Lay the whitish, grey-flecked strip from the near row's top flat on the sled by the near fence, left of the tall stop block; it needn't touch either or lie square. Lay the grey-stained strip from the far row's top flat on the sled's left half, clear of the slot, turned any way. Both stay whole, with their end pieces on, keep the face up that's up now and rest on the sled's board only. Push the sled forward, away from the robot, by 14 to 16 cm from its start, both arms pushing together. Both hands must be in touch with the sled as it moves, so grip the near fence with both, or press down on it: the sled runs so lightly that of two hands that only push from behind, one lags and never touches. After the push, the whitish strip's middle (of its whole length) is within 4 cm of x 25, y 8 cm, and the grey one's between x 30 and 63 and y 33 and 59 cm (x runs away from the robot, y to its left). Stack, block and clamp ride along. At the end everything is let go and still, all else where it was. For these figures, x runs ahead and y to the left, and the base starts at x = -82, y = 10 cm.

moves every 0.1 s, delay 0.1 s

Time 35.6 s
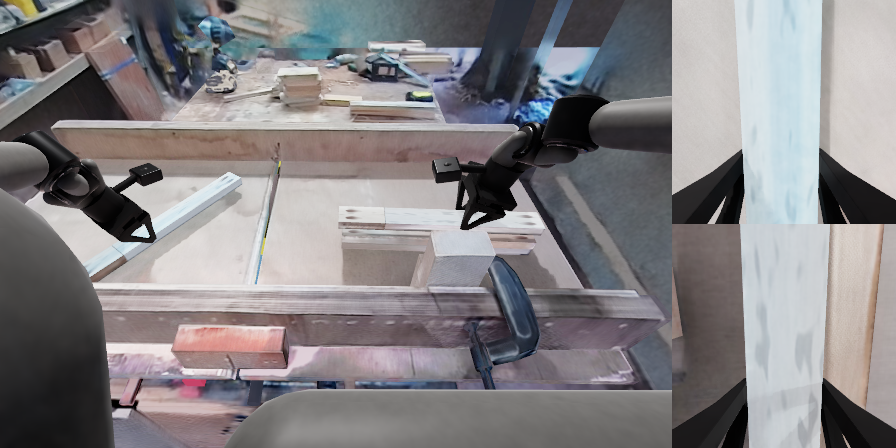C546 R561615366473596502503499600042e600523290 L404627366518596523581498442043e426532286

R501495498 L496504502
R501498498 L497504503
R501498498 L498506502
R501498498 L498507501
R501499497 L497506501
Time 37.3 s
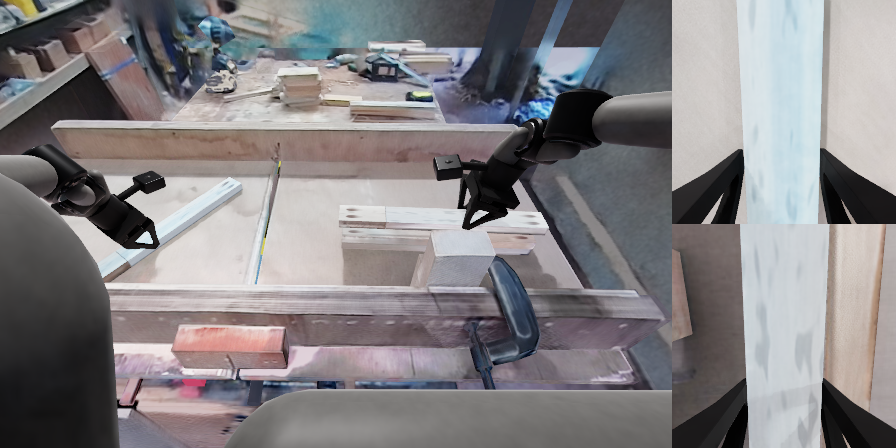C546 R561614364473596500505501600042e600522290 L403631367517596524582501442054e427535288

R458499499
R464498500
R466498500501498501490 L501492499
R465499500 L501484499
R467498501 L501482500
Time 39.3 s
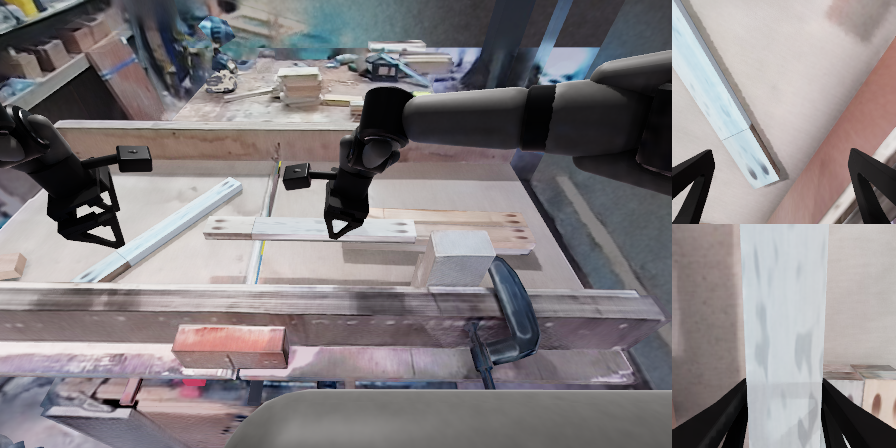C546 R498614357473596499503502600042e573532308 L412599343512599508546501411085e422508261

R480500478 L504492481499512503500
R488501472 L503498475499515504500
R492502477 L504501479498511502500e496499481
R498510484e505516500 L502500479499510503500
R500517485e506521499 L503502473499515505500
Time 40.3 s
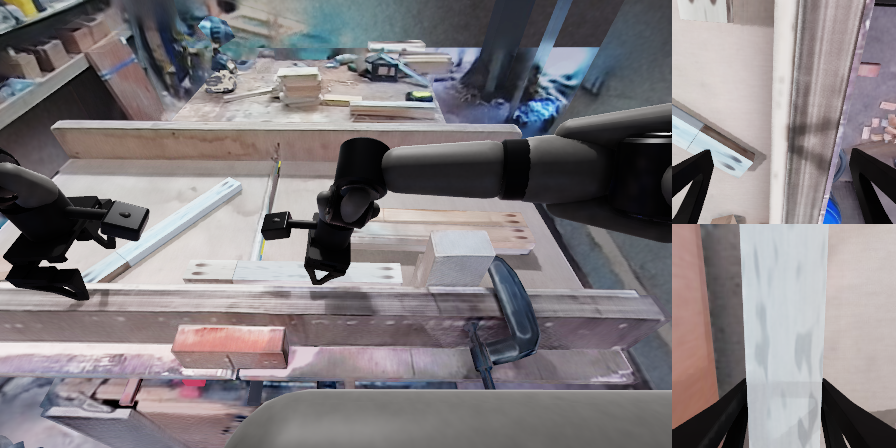C546 R492624341474597498503503600042e573544308 L415599322501600502505502400086e421505243

R494511500 L502500492499504501500
R495509500 L502500493499503501500
R495507502502499502490 L502499496
R494506503502499502490 L502499498
R495507502 L501499498
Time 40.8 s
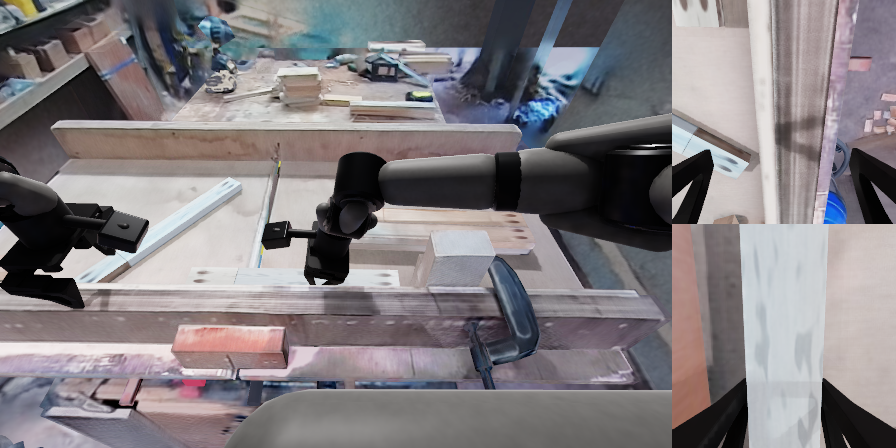C546 R492629340474596498502503600042e572546308 L415599320500600501500501400086e421504241

R495507501 L502499498
R494506501 L501499498
R494503502
R495501502
R496501502
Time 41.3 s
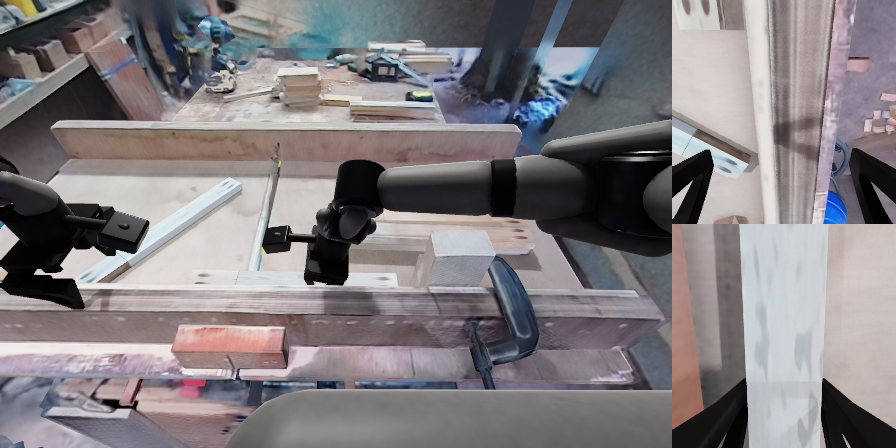C546 R492631340474596498502503600042e572548308 L416599320500600500500500400086e422504241

R496500502
R496500502
R496500502
R497500501
R498500501
hold
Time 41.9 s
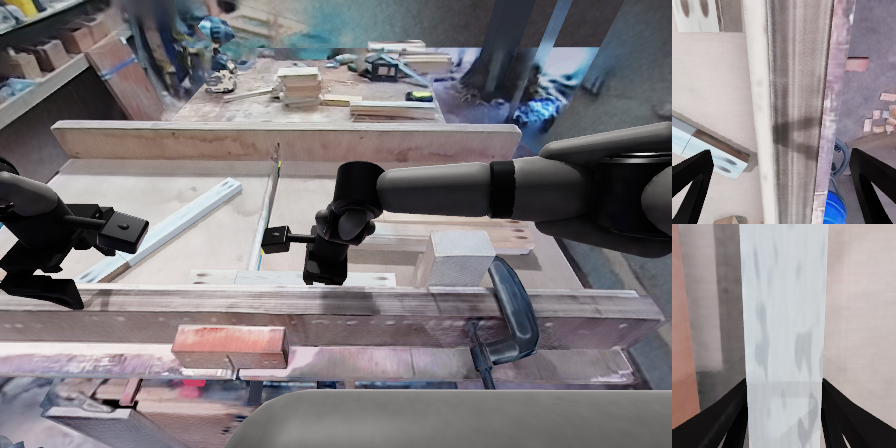C546 R491632340473596499502502600042e572548308 L415599320500600500500500400086e422504241

hold
hold
hold
R499499500501500500514
R499499500500500500513
R500499500500500500511
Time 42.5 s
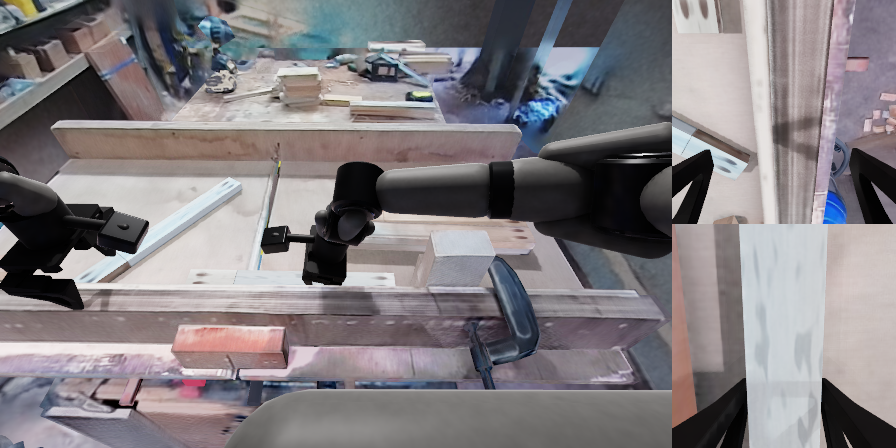C546 R490632341473596500502501600048e572548308 L415599320500600500500500400086e422504241

hold
hold
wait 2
R501490500
R501480500
R502468500
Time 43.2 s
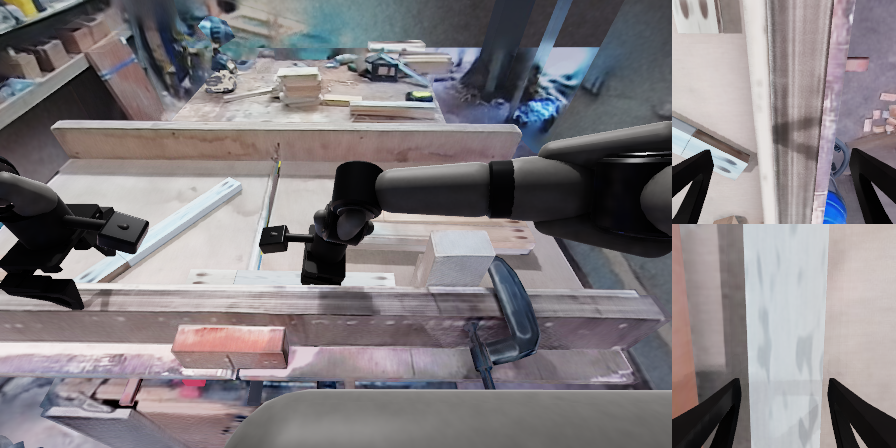C546 R490630340472596500501500600054e572547308 L415599320500600500500500400086e422504241

R504463501
R504467500
R505468498499501499505
R507466496499501499505
R508463496
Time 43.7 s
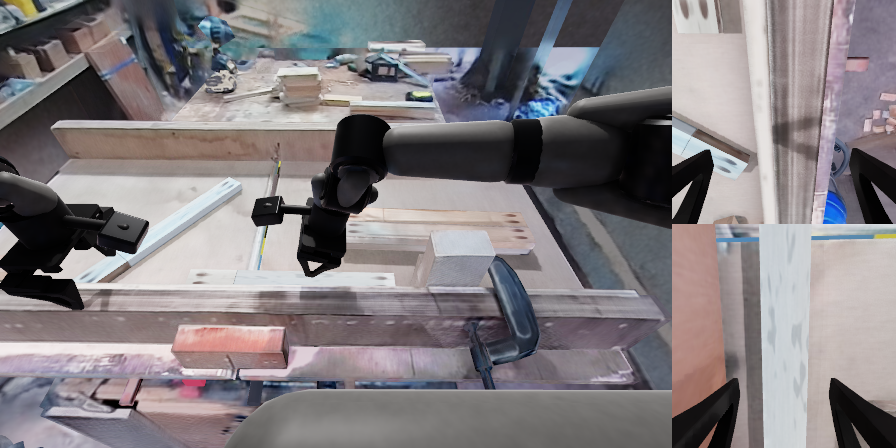C546 R490614340472596500501500600057e574539308 L415599320500600500500500400086e422504241

R512465490499500499509
R515469483499500500508
R516474482499501500505
R519487480500501501514
R522498475500501502514
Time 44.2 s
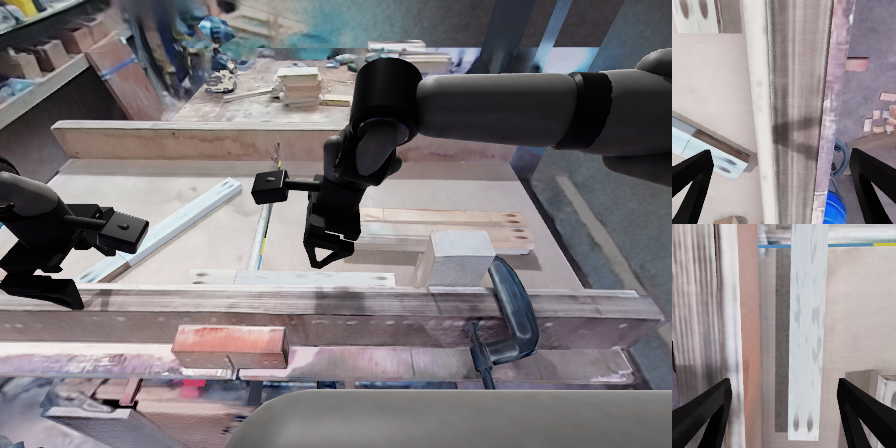C546 R494598333470595500500500600068e582531305 L415599320500600500500500400086e422504241

R524504469499501502508
R524511470499502502509 L500507500
R520513472499501502508 L500513500
R514511480498501501505 L500513499
R507514492 L500515500501500500496
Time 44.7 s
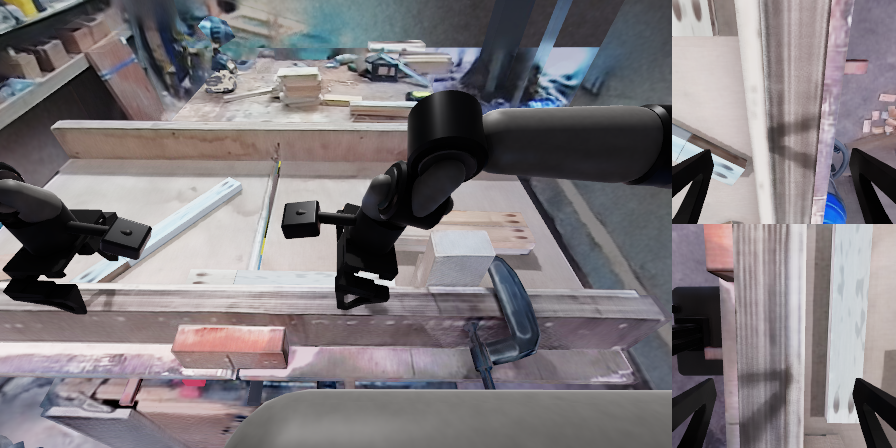C546 R503601321467594500500500600086e593533299 L416601319500600500499500400086e421505241

R502517499 L498516502
R501519497 L498518500
R501513500 L496512501
R499509501501500501494 L497508502
R499509500501500501494 L496507502
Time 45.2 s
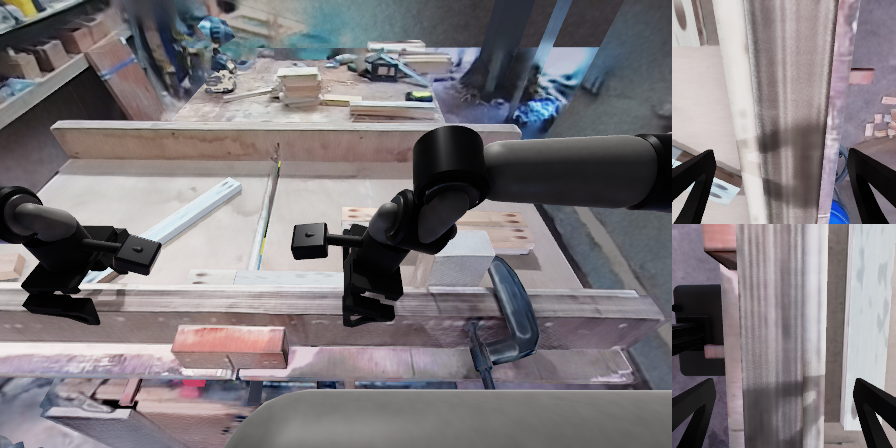C546 R505608318466594499501501600085e595537298 L417608318501600500498500400083e421506245

R500509500 L496508501
R500509500e498499501 L495507501
R499508501e497498502 L496507502
R499504500 L496505502
R499501500500500500493 L496504502500499501493
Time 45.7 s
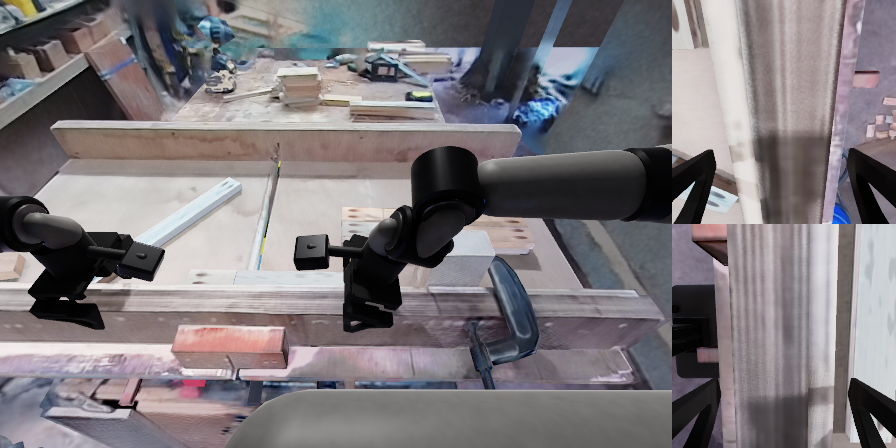C546 R505613318466594500501501600080e595538298 L417611318501600500498500400083e420507246

R499501500500500500493 L496503502501499501493
R499502500500500500486 L496503502501499501486
R499502500500500500486 L496502502501499501486
R499501500500500500486 L496502502501499501486
R499501500500500500486 L496502502501499501486
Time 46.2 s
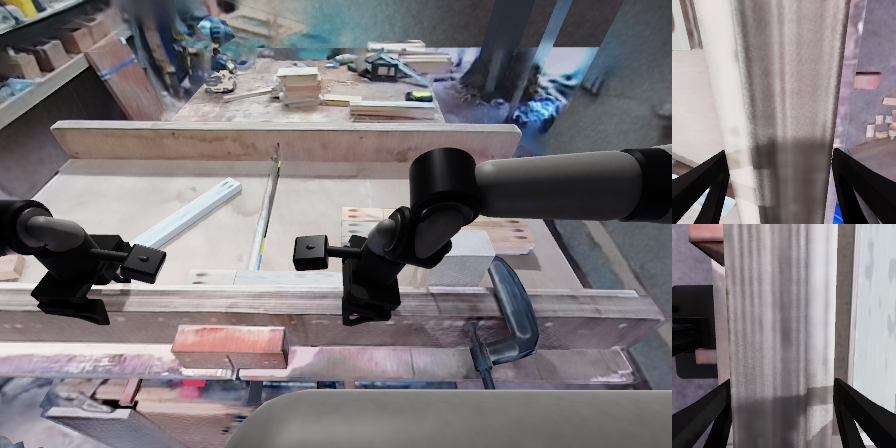C546 R505613318466594500501501600060e595538298 L417612318501600499498500400064e420507247

R499501500500500500488 L496502502501499501486
R500501500500500500491 L496501501500499501490
R500501500500500500493 L496502500500499501491
R499501500500500500493 L496501501500499501493
L496501501
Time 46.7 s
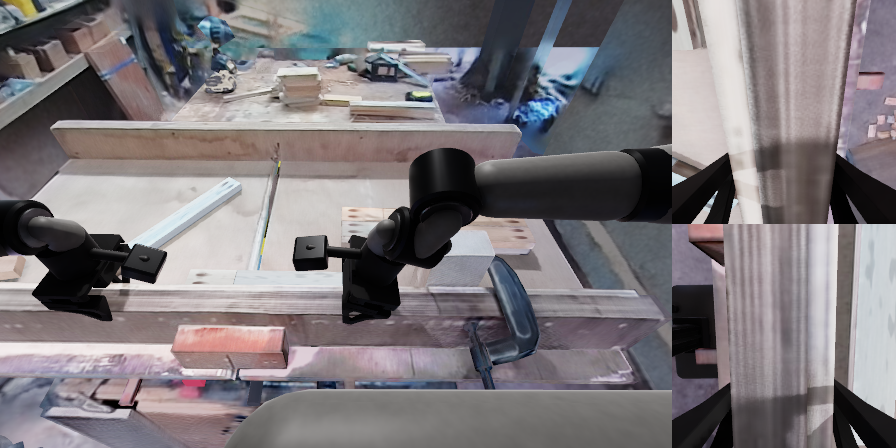C546 R505613318466594499501501600053e595538298 L417613318501600500498500400054e420507248

L496501501
L496501500
L496501500
R500501509 L496501509
R500501518 L497501518
R500500531 L497502529
R500501537 L497503535
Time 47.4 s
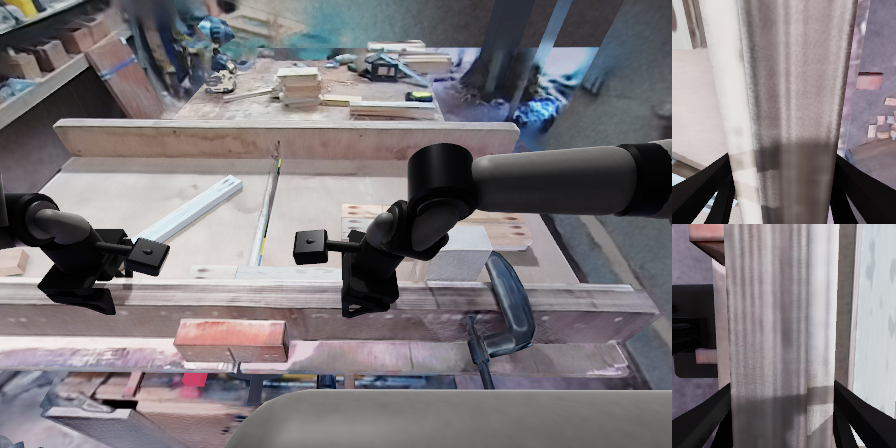C546 R505613322466594499501501600053e594537299 L417613323501600500498500400054e421508252

R500501540 L497503538
R501501539 L497503537
R500500523 L497503521
R500501523 L497502521
R501501525 L498501525
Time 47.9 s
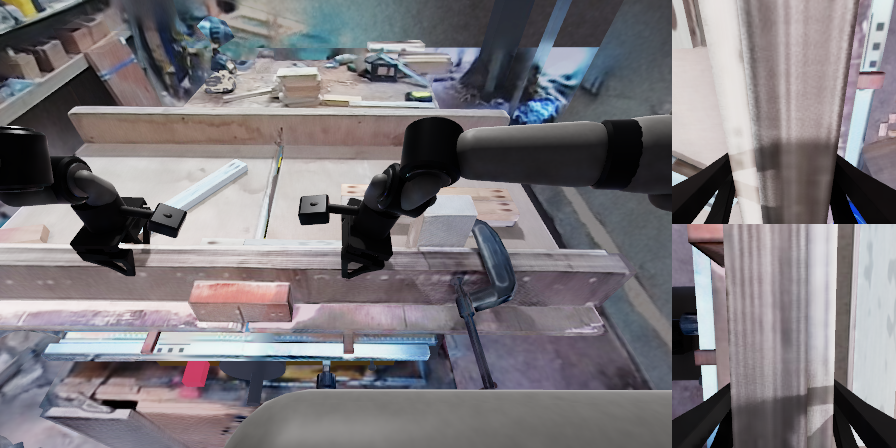C546 R505614339466594500501501600053e590535301 L417613339500600500499500400054e422511265

R501501525 L497503523
R501501521 L497503520
R501500517 L499501518
R501500518 L497502517
R501500515 L497503513
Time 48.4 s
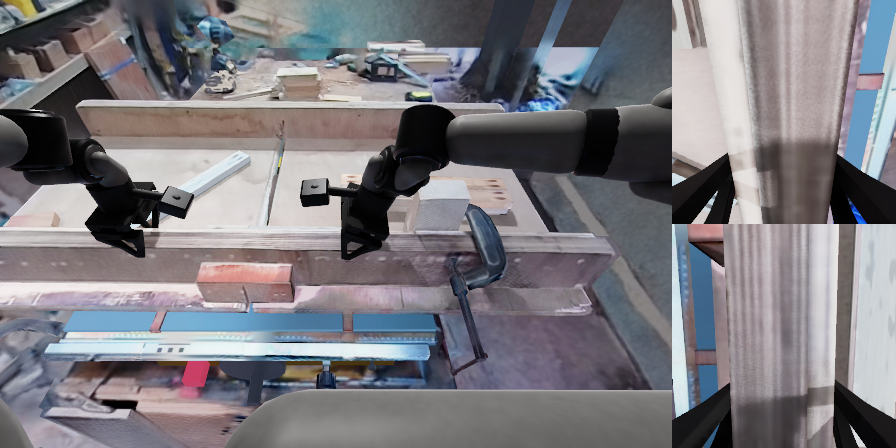C546 R505614348466594500501501600053e586535303 L417613348501600500499500400054e423514272

R501500511 L497502509
R501500509 L497502508
R501500509 L497502507
R501500509 L497502507
R501500509 L497502507
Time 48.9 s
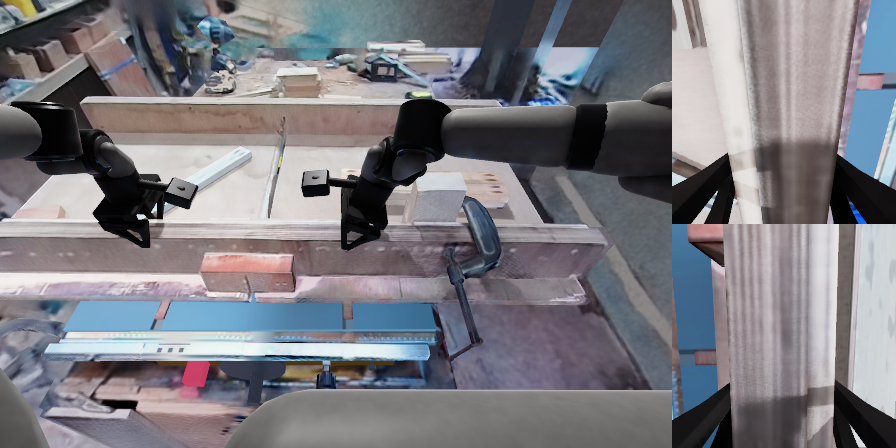C546 R505614354466594500501501600053e584535304 L417613354500600500499500400054e425517277

R501500509 L497502507
R501500506e500505501 L497502505
R501500503e501505500 L498502502
L498501500
R502501499 L498501500
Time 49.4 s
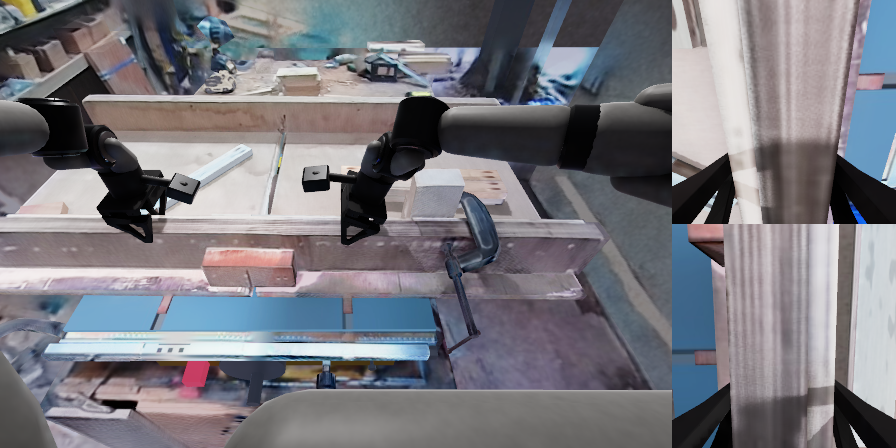C546 R505614356466594500501501600053e583536305 L417613357500600500499500400053e426518279

R502501499 L498501500
L498501500
L498501500
L498501500
L498501500
R502501500500501500528 L498501500500500500528
R502501500500501500528 L498501500500500500528
R501500499500500500520 L498500500501500500520
R501498501
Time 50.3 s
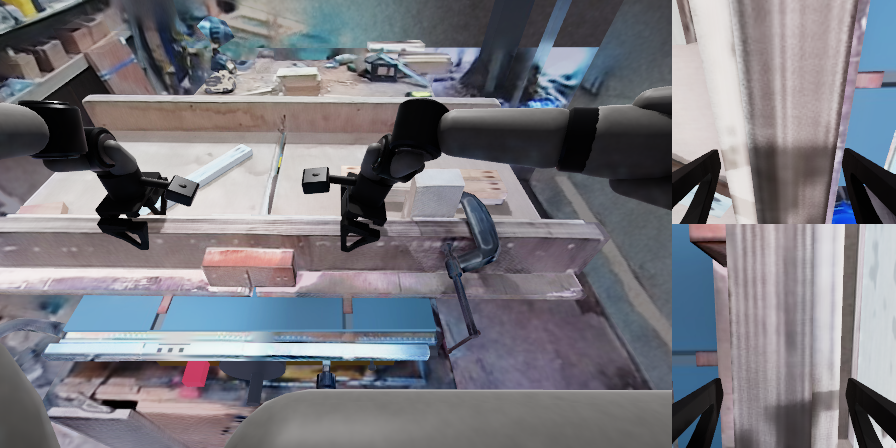C546 R505614356466594499501501600078e583537305 L416614356500600499499499400078e426518279

R502498501 L501498502
R502499501
hold
R500489500 L500489501
R500479500 L500479500
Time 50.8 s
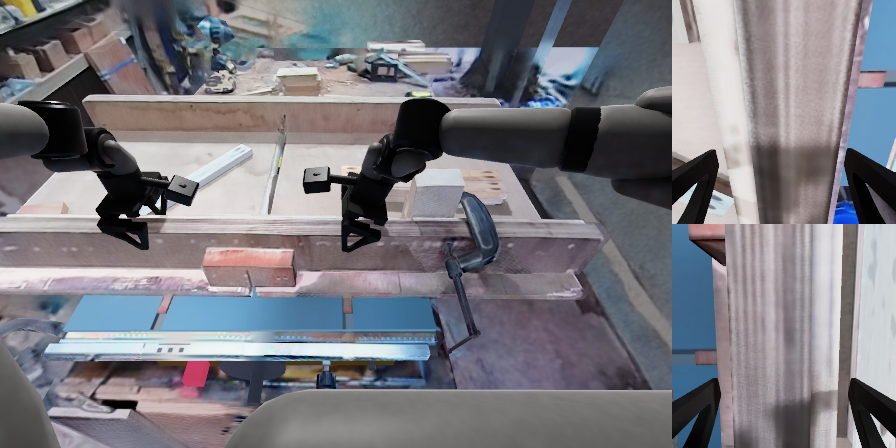C546 R505614356466594500501501600080e584537305 L416614357500600500499500400080e425518279

R499462499 L501462498
R500453495 L501453495
R500455483 L501454483
R500461472 L500460471
R501475471 L498473469
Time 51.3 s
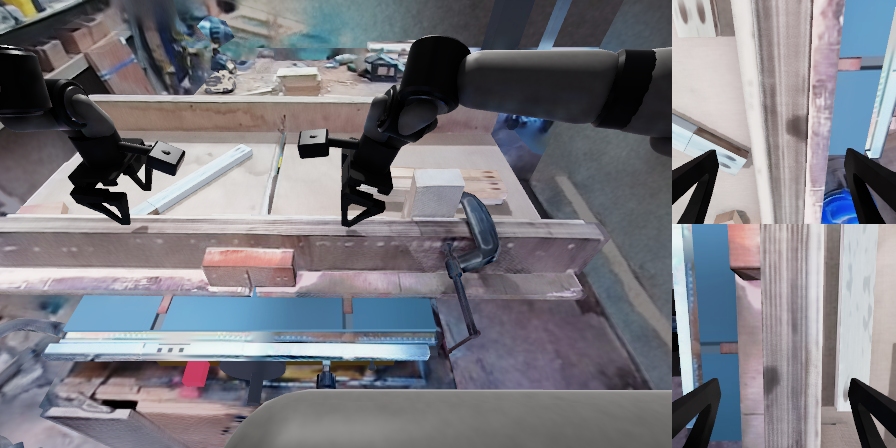C546 R505595352466594500501500600080e586526302 L416595353499600502497502400080e425509270

R502483480 L497480477
R502491492 L500490487
R501497497 L503497494
L503501497
L503502497
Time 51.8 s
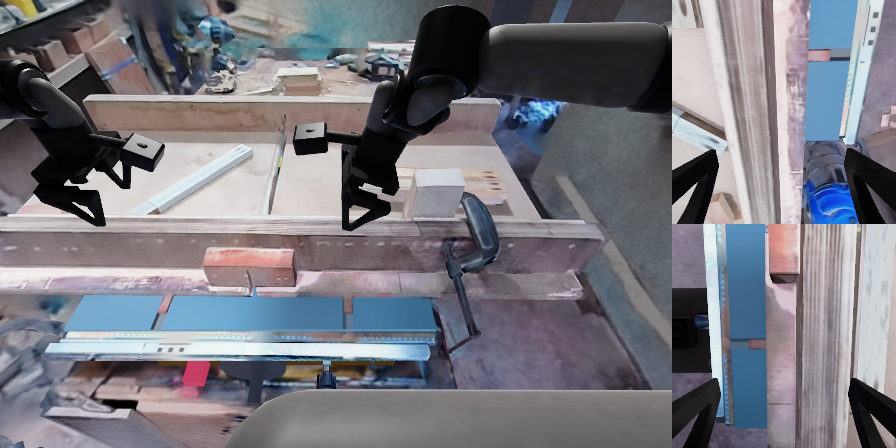C546 R505589345466594500500500600080e589522300 L415588346499600503499503400080e424505261

L503502497
L503501497
L502501498
hold
hold
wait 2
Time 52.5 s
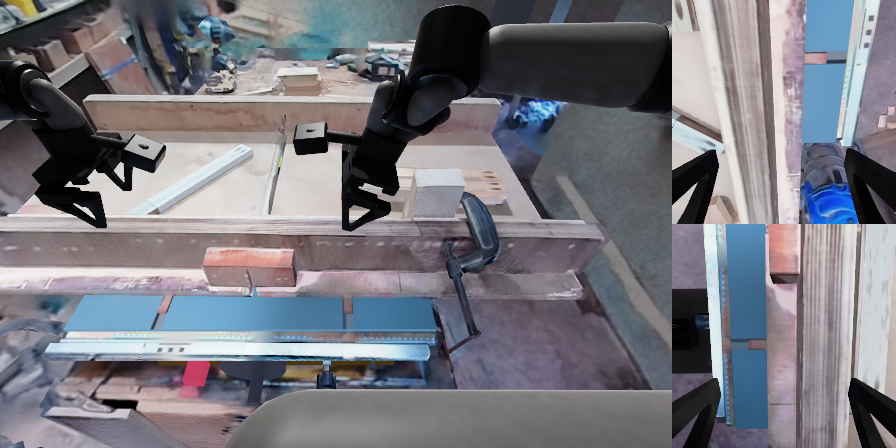C546 R505589345466594500501500600080e589522300 L415588346500600501499501400080e424505261

hold
hold
hold
hold
hold
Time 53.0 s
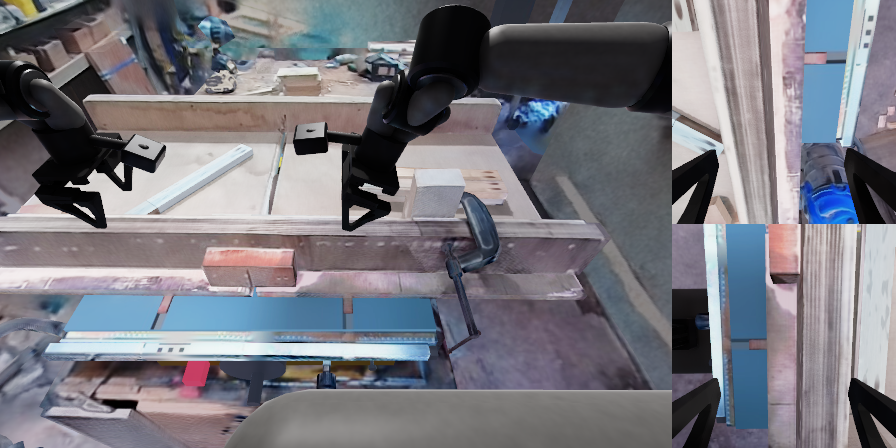C546 R505589345466594500501500600080e589522300 L415588346500600501499501400080e424505261

hold
hold
hold
hold
